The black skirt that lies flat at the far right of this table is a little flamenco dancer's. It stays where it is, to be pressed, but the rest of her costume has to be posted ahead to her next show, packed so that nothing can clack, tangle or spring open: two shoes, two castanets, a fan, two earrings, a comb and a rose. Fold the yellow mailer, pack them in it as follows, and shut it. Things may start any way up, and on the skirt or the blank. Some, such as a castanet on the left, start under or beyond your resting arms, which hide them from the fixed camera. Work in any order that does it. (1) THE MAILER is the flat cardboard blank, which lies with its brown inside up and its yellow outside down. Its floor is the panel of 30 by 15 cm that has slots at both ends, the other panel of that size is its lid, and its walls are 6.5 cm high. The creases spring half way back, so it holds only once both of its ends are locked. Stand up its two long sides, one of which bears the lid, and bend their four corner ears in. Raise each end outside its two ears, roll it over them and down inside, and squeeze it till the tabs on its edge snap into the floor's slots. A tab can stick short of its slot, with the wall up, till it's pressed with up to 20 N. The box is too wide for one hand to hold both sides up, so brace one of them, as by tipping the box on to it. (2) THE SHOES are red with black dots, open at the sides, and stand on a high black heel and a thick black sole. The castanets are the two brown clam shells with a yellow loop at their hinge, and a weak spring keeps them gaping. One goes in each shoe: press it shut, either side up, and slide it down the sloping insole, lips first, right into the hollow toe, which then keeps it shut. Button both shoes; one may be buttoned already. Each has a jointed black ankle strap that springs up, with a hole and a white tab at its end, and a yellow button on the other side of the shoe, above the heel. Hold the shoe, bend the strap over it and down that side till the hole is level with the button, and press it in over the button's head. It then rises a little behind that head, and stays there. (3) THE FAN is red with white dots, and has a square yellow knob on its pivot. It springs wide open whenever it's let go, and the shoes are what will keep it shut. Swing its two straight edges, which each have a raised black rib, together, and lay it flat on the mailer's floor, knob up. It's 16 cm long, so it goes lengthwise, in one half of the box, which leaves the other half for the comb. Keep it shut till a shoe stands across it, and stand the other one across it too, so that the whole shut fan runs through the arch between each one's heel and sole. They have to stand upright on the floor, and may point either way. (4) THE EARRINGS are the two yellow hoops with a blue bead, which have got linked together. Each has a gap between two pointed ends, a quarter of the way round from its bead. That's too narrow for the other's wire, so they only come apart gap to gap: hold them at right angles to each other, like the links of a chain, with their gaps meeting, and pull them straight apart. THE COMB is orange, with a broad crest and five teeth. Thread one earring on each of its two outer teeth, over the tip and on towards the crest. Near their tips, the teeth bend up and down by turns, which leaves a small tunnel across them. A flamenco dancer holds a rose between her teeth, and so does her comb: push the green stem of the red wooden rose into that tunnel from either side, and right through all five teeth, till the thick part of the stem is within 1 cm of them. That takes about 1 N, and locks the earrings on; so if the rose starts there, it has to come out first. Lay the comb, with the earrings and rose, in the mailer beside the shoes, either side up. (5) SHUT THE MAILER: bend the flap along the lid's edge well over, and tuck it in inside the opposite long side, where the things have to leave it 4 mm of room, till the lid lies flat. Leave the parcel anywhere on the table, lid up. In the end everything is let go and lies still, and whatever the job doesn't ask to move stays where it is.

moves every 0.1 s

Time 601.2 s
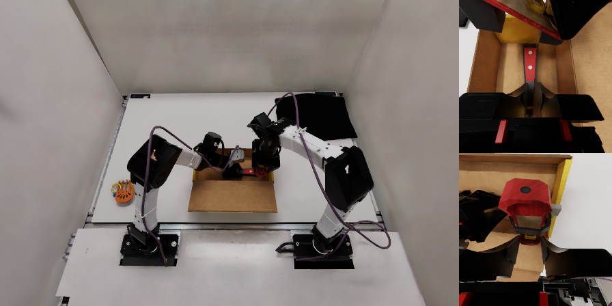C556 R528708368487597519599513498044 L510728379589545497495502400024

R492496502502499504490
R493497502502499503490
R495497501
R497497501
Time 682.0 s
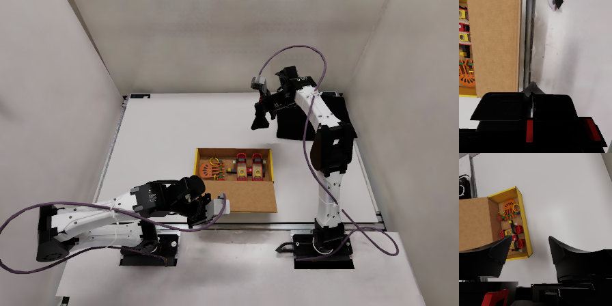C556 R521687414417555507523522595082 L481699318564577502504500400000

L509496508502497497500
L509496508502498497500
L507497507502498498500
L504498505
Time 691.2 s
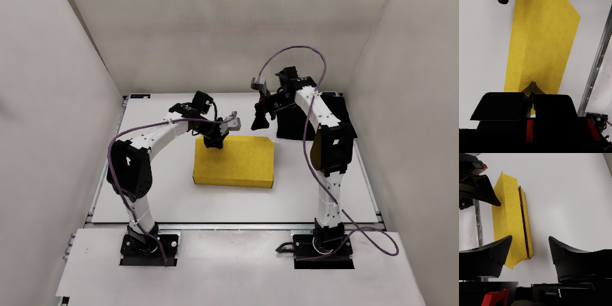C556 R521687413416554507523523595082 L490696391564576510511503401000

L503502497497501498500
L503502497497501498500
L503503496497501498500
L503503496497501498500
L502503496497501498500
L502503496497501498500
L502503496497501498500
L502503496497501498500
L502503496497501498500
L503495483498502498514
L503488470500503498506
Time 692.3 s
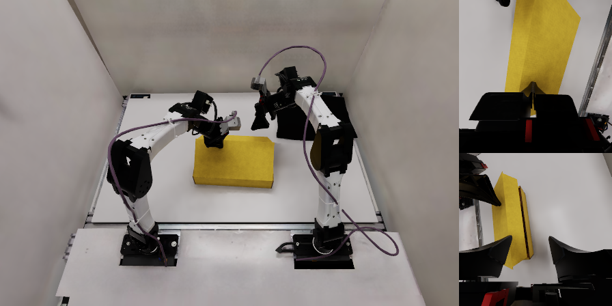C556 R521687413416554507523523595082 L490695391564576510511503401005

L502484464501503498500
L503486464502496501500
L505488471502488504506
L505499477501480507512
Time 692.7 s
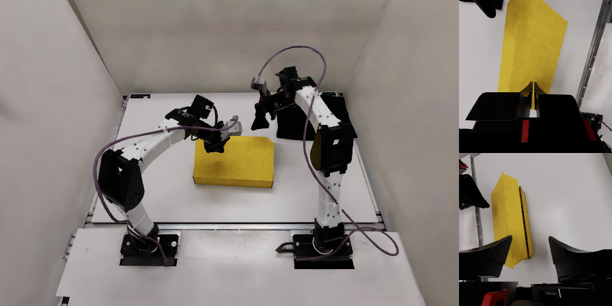C556 R521687413416554507523523595082 L492691383564575513512507401007

L503508481500475509511
L500512484500472508512
L499510487502470507508
L499507488504468504513
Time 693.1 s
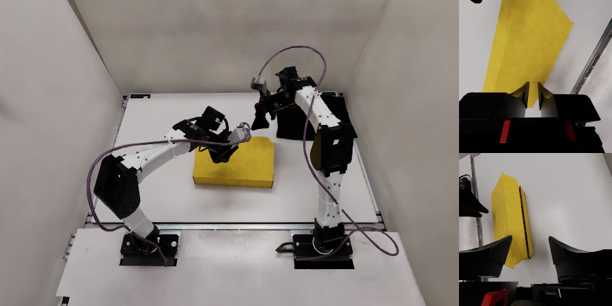C556 R521687413416554507523523595082 L494694377554580525532508406022

L500505489505467502508
L500504489507467500512
L499504491507467498508
L499504492508467496513
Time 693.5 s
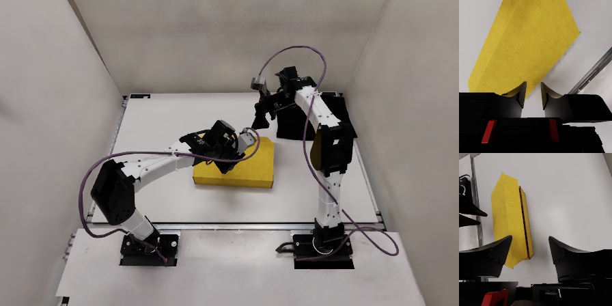C556 R521687413416554507523523595082 L496697371544580540554512417036

L499504492509467494508
L499503492511467493512
L499502492512467491507
R492500493500498500500 L499500492513467489512
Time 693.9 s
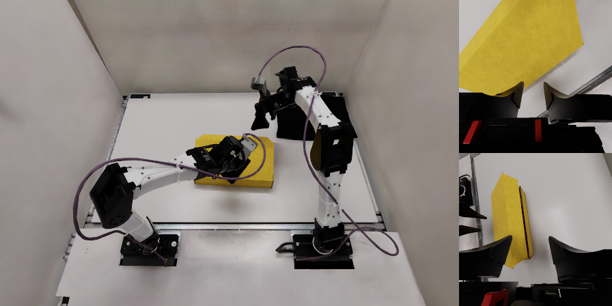C556 R521687413416554507523523595082 L498700367536577553571515431049

R484501486499496500500 L498499493514467487508
R477501479499494500500 L498499493515468485513
R472499478499493500500 L498499494515469484508
R473497479500493501500 L497498494516470483512
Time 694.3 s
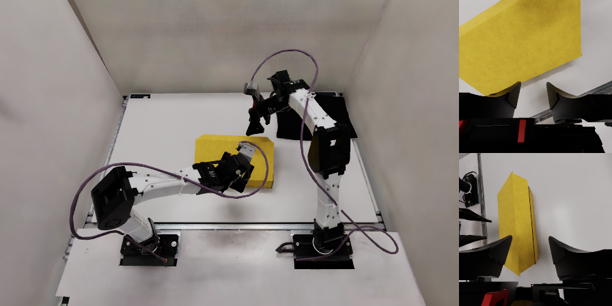C556 R516688408417555501517525595082 L501703362529568568586512451063

R475497480500494501500 L497498494517470482508
R477500480499495500500 L496499494518471482512
R477500480499495500500 L495502494519472481508
R482508482497496500500 L493506496519472482512
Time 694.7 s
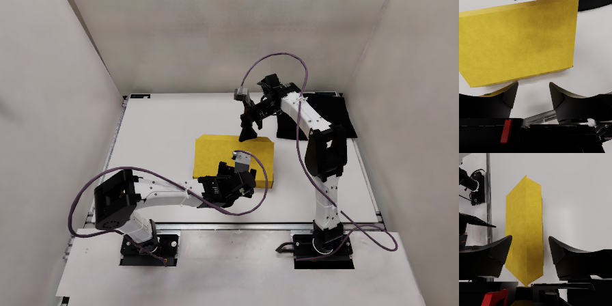C556 R508688401417555494510526596082 L503703358524555580596502471076

R489516483494497498500 L492509497520473482508
R496514490495499498500 L492515499517480489507
R499508497497500499500 L491518501514487495500
R500505500 L490515502510492500500
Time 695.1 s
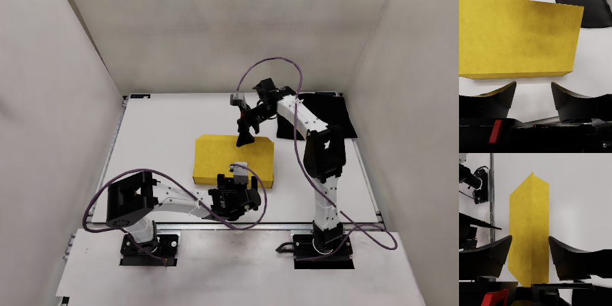C556 R505691397418556489507529595082 L505710356516542589599493486085

R500505500 L490513503508494503500
R500505500 L490511503506496504500
R500505500 L489512504506497505500
R500505500 L488513503505497506500
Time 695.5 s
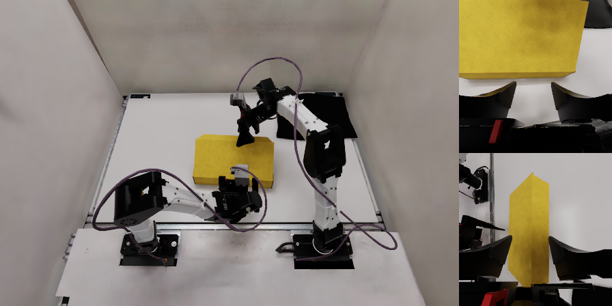C556 R505691397418556489507529595082 L506713356515541590599493487085

R500505500 L487513502505498508500
R500505500 L487512502504498508500
R500504500 L486512502504498509500
R500504501 L486511502504498508500
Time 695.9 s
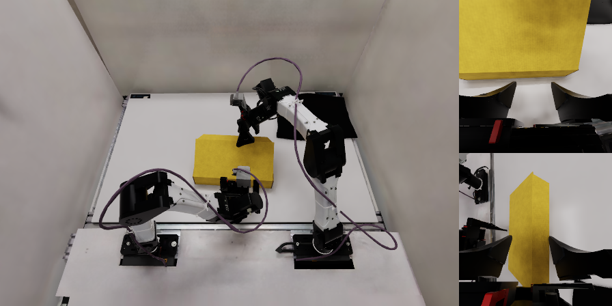C556 R505691396418556489508530595082 L507716357515541590599496485085

R500504501 L485510502504498508500
R500504501 L485507502504497507500
R500504501 L485505501504497506500
R500504501 L484504501504497506500
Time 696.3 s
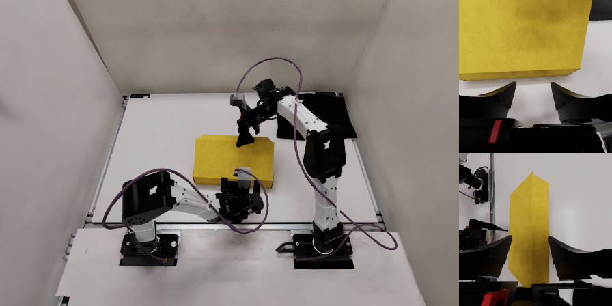C556 R505691396418556489508530595082 L507717357515541590599497485085

R500504501 L484504501504497505500
R500504501 L484504501504497505500
R500503501 L484504501504497505500
R500503501 L484503501504497505500
R500503501 L484503501504497506500
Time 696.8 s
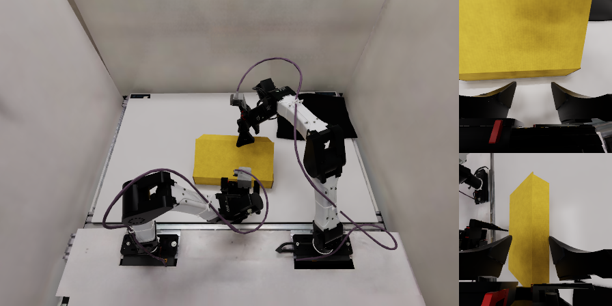C556 R505691396418556489508530595082 L507717357515540590599497485085

R500503501 L484504501503497506500
R500504501 L484504501503497506500
R500503500 L484504501503497505500
L484503501503497505500
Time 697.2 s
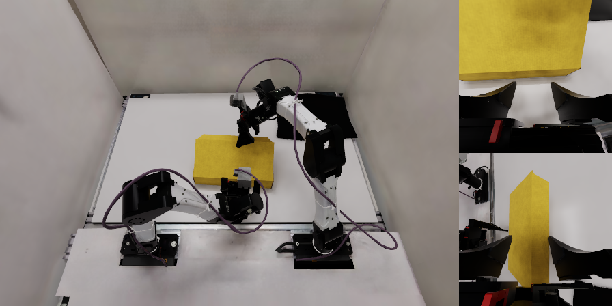C556 R505692396418556489508531595082 L507717357515540590599497484085

L484503501503496505500
L484504501503497505500
L484504501503497505500
L484504501503497505500
L484504501503497505500
L484504501503497505500
L486502501503497505500
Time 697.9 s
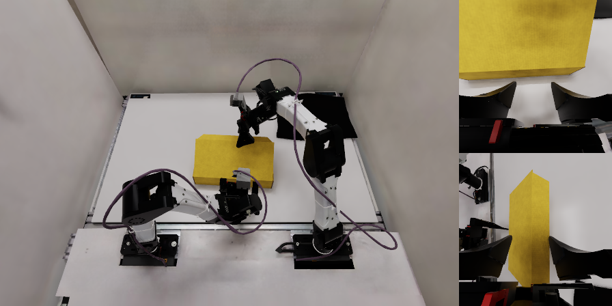C556 R505692396418556489508531595082 L505718357514541590599499485085

L490499502503497503500
L494497502503498502500
L495498501502498502500
L496499500
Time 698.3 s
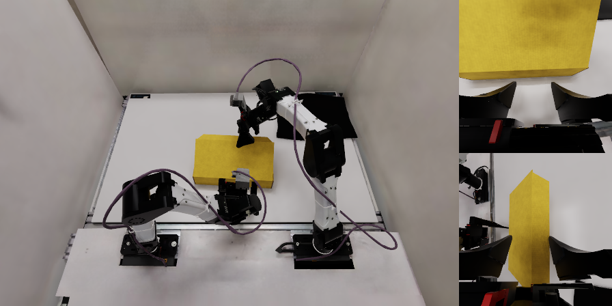C556 R505692396418556489508531595082 L504718357512539591599501486085

L496499500
L497499500
L497500500
L497499500
L497499500
L497500500
L497499500
L497499500
L497500500
L497500500
R499502505505502501500 L496500505501498501500
R497504510509503501500 L496499510501496501500
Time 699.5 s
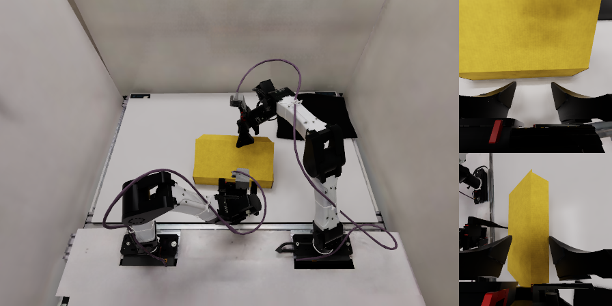C556 R505693397418556489508531595082 L504718357512539591599501487085

R497505511511503501500 L496499514501495501500
R496496513513503501500 L498499515501495501500
R497490512513503500500 L501498513501496500500
R497490509510502499500 L504495509
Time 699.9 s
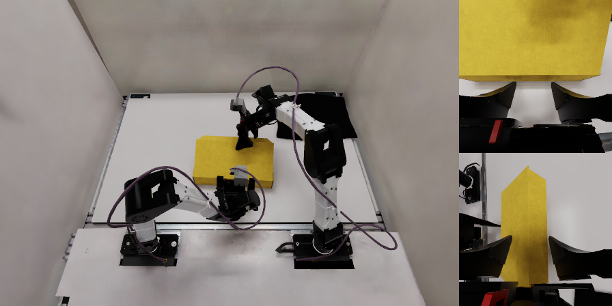C556 R504699398417556493510527596082 L501720361507540592600503491085

R498492505508501499500 L506493506
R499494503505501498500 L507493504
R500497501504501498500 L508492504
R500495501504501498500 L508492504
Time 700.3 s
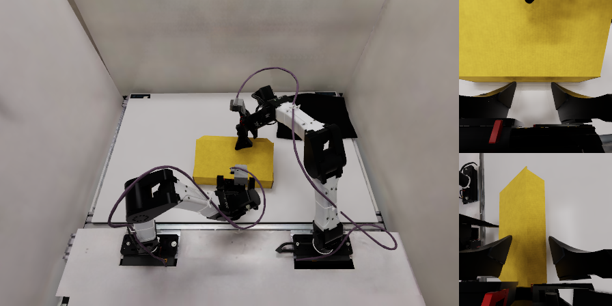C556 R504700399417556494510526596082 L501719361507539592600503492085

R500495501504501498500 L506493503
R500493501504501498500 L503496502
R499492502505501498500 L502497502
R499492501504500498500 L502497502
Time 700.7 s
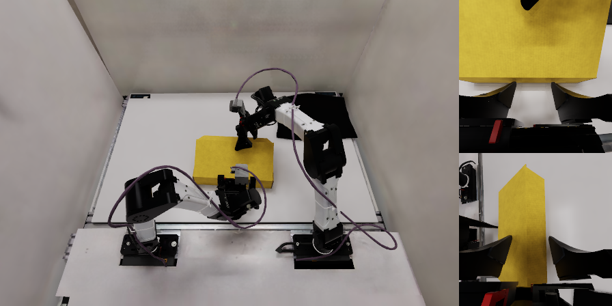C556 R504700399418556494510526596082 L502719362507539592600502492085

R500492502504500499500 L503497502
R501491502504501499500 L503497502
R501491502504501499500 L502497502
R501491502504501499500 L502497502
R501491502504501499500 L503496502
R501491501503500499500 L503496502
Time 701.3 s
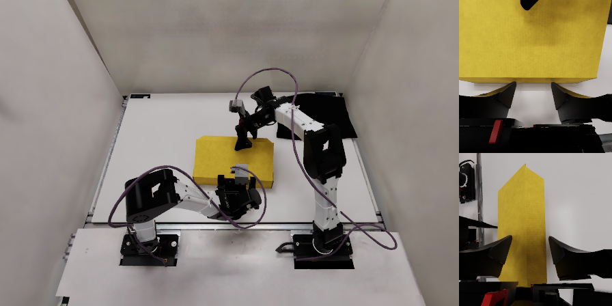C556 R504700399418557495511525596082 L502719362507539592600502492085

R500491501503500500500 L503496502
R500492501 L503496502
R500492501 L503496502
R500492501 L502497502
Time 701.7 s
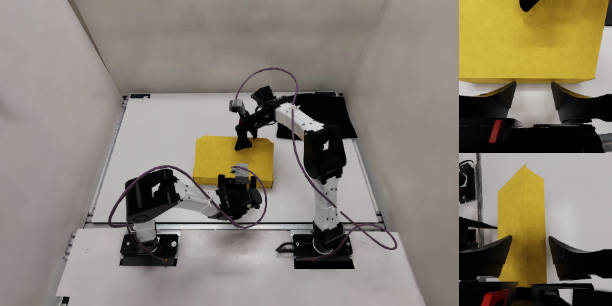C556 R504700399418557495511525596082 L503718362507539592600501492085

R500492501
R500492501
R500492501
R500493501
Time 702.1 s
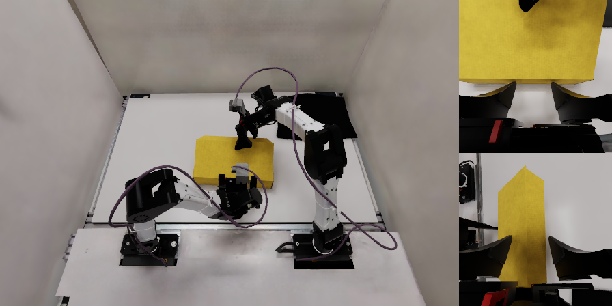C556 R504699399418557495511524597082 L503718362507538592600501492085

R500495500
R500498500
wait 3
R499504500499500499500
R498508500
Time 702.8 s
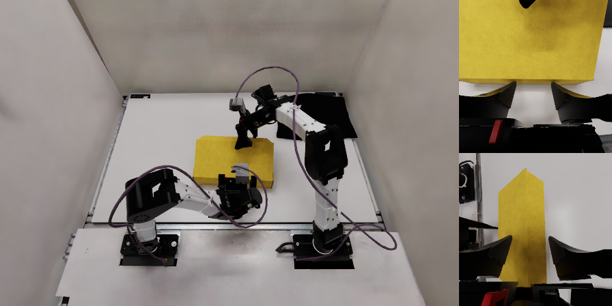C556 R504698399418557496511523597082 L503718362507538592600501492085

R498512500497500498500
R498516500496500498500
R499516501496500498500
R499515501496500498500
R499515497496500498500
R499515493495499498500
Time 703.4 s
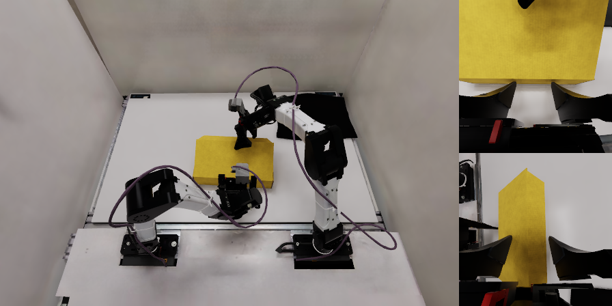C556 R503698399418557496511522597082 L503718362507538592600501492085

R499518491494499498500
R500520489494499497500
R502523488493499497500
R502524488492500497500
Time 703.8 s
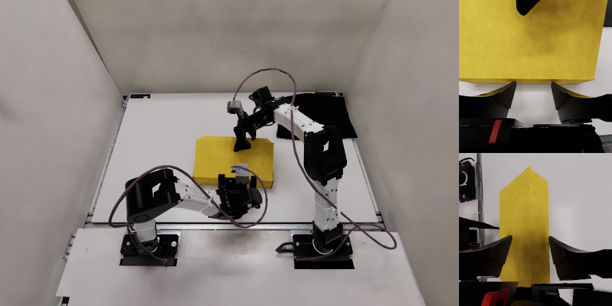C556 R503700397419558494510524597082 L503718362507538592600501492085

R502521490493500497500
R502521489493499497500
R501520487493499497500
R501521486493499497500
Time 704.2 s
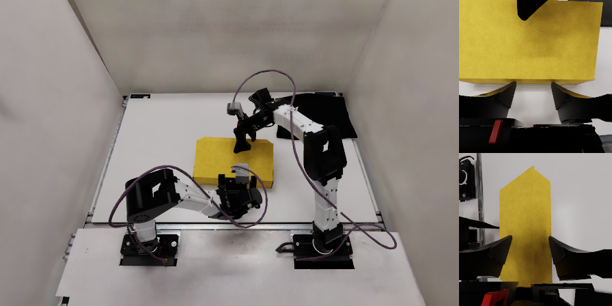C556 R503701396419559493510525596082 L503718362507538592600501492085

R502520487493499497500
R502517490494499498500
R502514491494500498500
R501514492494500498500
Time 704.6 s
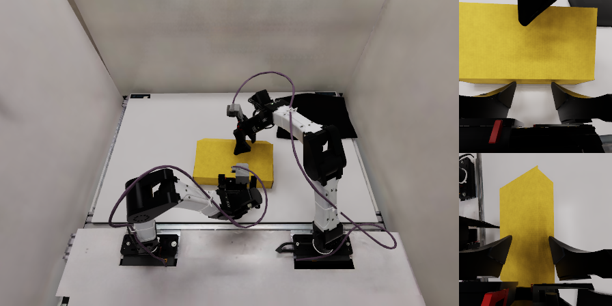C556 R503703395420559492510526596082 L503718362507538592600501492085

R501514492494500498500
R502514492494500498500
R502514492495500498500
R502514492495500498500
R502514492495499498500
R502513492494499498500
R502513492494500498500
R502513491494500498500
R502513491494500498500
R502513491494500498500
R502513492494499498500
R502510497496500499500
R502506503497501500500
R503504509498502500500
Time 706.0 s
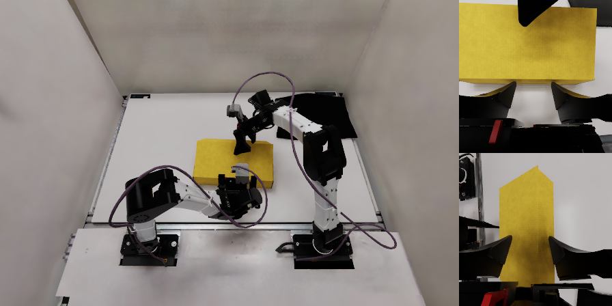C556 R503703395420559493510525596082 L503718362507538592600501492085

R503503514499502501500
R502504514
R503510514498502500500
R505517513496503499500
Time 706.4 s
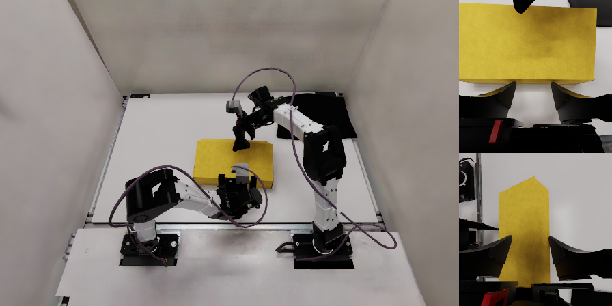C556 R502699398418558495509522597082 L503718362507538592600501492085

R505521514495503499500
R505524511494503498500
R504525509494502498500
R504525507493502498500
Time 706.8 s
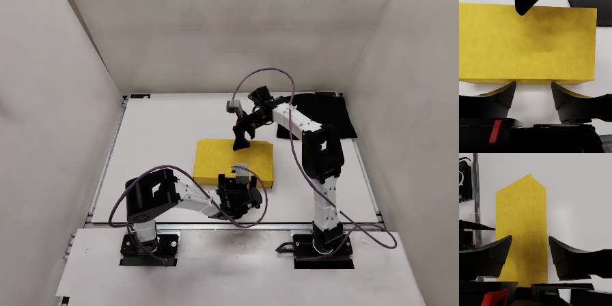C556 R502701400419558495510522597082 L503718362507538592600501492085

R504525506493502498500
R505523505494502498500
R505520504494502498500
R505518504495502499500
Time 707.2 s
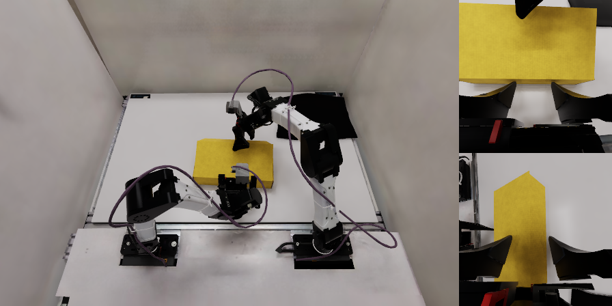C556 R502703400419558494510523597082 L503718362507538592600501492085

R505518504495502499500
R505518504495502499500
R505518504495502499500
R505518504495502499500
R505516504495502499500
R503511502496501499500
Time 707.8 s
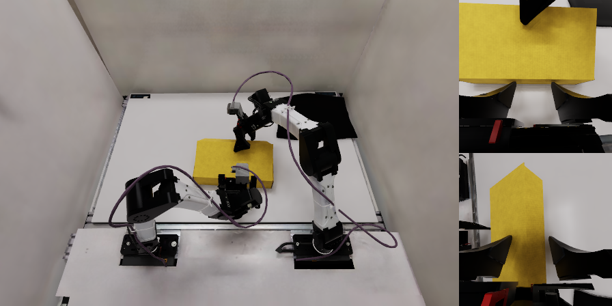C556 R503707401420559494512527595082 L503718362507538592600501492085

R500504501
R499499500
R498498499
R499498499
R499498499
R499498499
R499498499
R499498499
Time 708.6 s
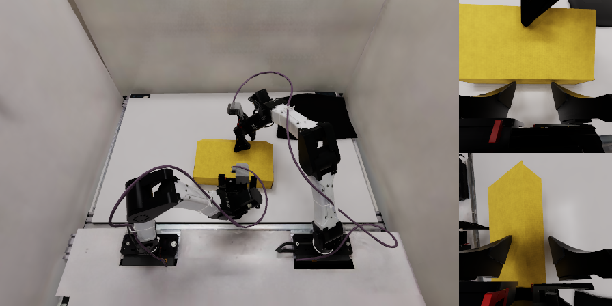C556 R503707401420559494513528595082 L503718362507538592600501492085

R499499499
R499500498
R499500498
R499500498
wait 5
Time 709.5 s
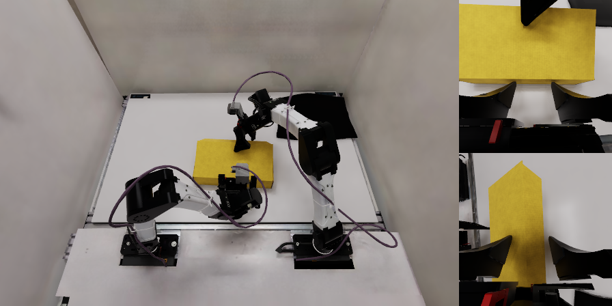C556 R503707401420560493513528595082 L503718362507538592600501492085

hold
R500499501497499501500
R501498503494499502500
R501499503492499502500
R504500501491499501500
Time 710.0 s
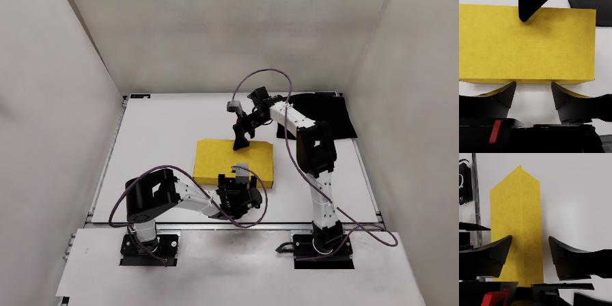C556 R502707403419558491512531594082 L503718362507538592600501492085

R504503495492499500500
R503504492494499500500
R502504490496499500500
R502503493497499501500
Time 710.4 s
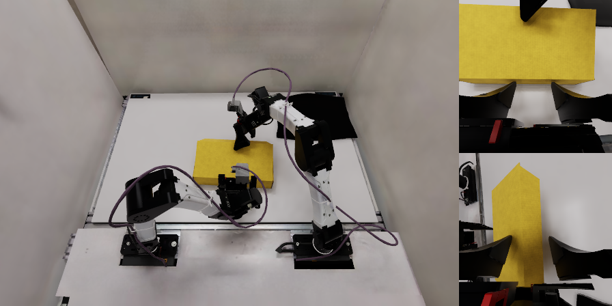C556 R503707403420558488513537592082 L503718362507538592600501492085

R502504493
R502504494
R502504494
R502504494
R502504494
R503505494
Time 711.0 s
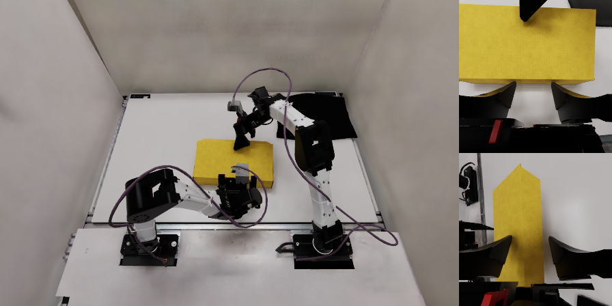C556 R503707402419557487512537592082 L503718362507538592600501492085

R503505494
R502504495
R502501497
R502501497
R502501497
R502501497
R502501498
R502501497
R502501498
R502501498
R502501498
R502501498
R502501498
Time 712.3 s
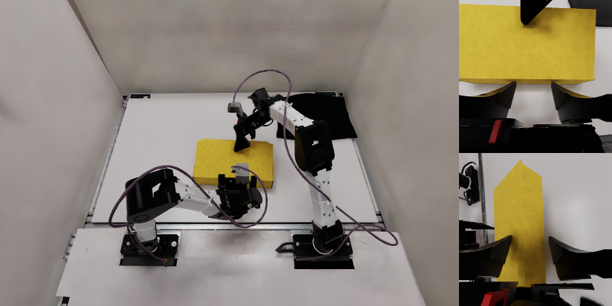C556 R503708401419557486512539591082 L503718362507538592600501492085

hold
hold
hold
hold
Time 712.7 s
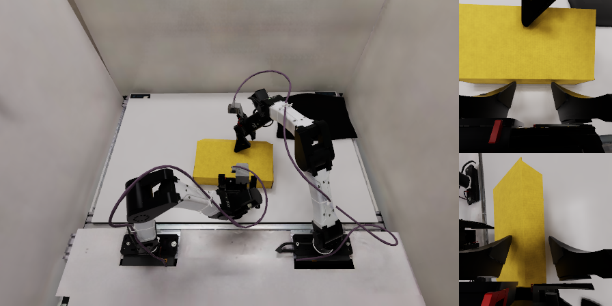C556 R503709401419557485512540591082 L503718362507538592600501492085

R500497501
R500497501
R500497501
R500497501
R500497497
R499497494500499499500
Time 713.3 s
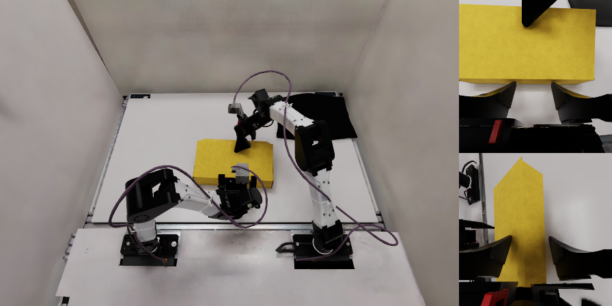C556 R504710400419557485511540591082 L503718362507538592600501492085

R499497490
R498493490
R498493492
R498489494503499500500
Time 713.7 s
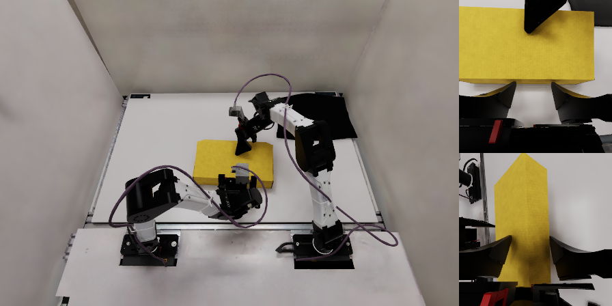C556 R504711398420557484511542590083 L503718362507538592600501492085

R497489492
R497490492
R497490489501498499500
R497491487
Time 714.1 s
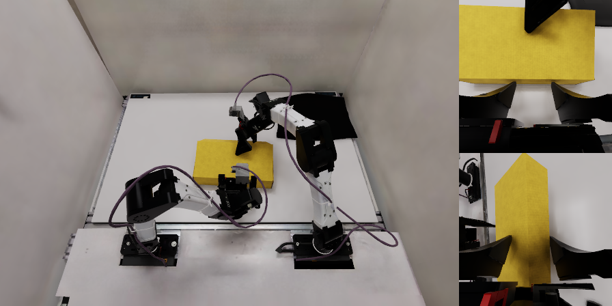C556 R505710398419557484511541591083 L503718362507538592600501492085

R497491486
R497491487
R496492488
R496493488
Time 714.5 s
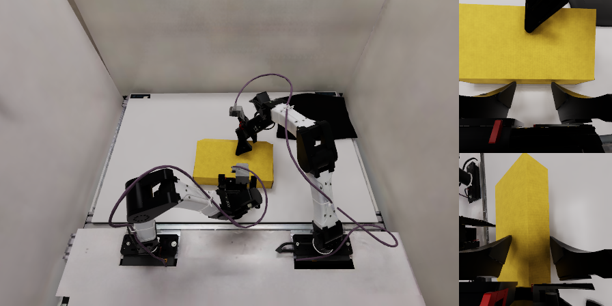C556 R505710398419557485511540591083 L503718362507538592600501492085

R496493488498499498500
R496493488498499498500
R496493488498499498500
R496493488498499498500
R496493488498499498500
R496493488498499498500
R496493488498499498500
R496493489
R497494491
R499498494
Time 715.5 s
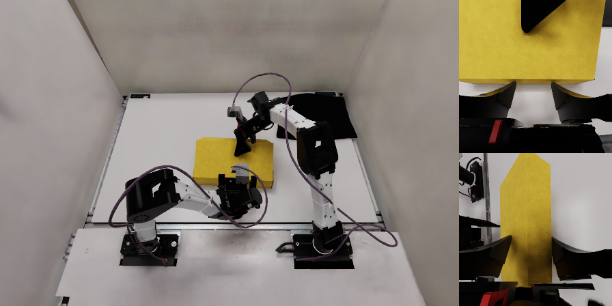C556 R503708395420557483509540591083 L503718362507538592600501492085

hold
R502503503
R502503504
R502503504
R503503504
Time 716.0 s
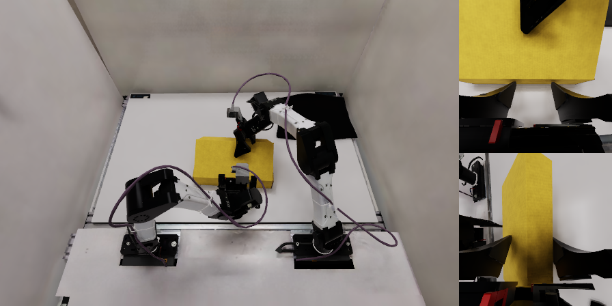C556 R503707394420557482509541591083 L503718362507538592600501492085

R502503504
R502503504
R502502505
R502503505
R502502505
R502503501500500499500
R501503497
R501504495499499499500
R501504493
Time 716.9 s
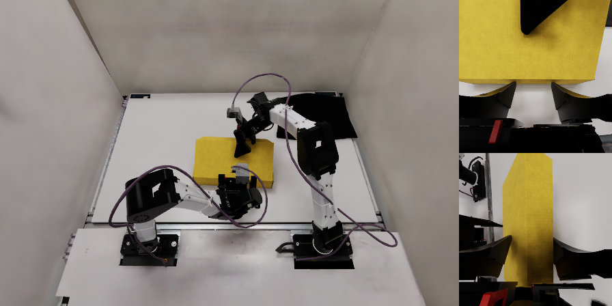C556 R503707393420558482509541591083 L503718362507538592600501492085

R500505493
R500505490497499499500
R500505489497498499500
R500506489497498499500
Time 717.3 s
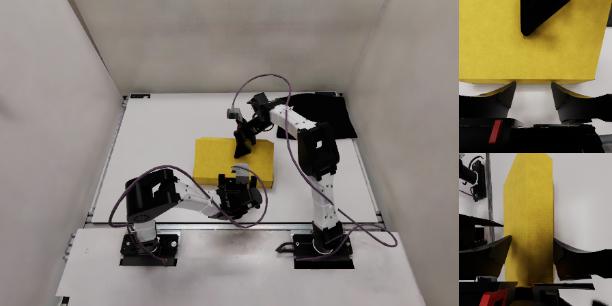C556 R503707392420558482509540591084 L503718362507538592600501492085

R500506489497498499500
R500506489496498499500
R500507490495498498500
R500507490495499498500
R500507490495499498500
R500507490495499498500
R500507490495498498500
R500507490495498498500
R500507490495498498500
R500507490495499498500
R500507490495499498500
R500507490495499498500
R500507490495499498500
R500507490495499498500
R500507491495499499500
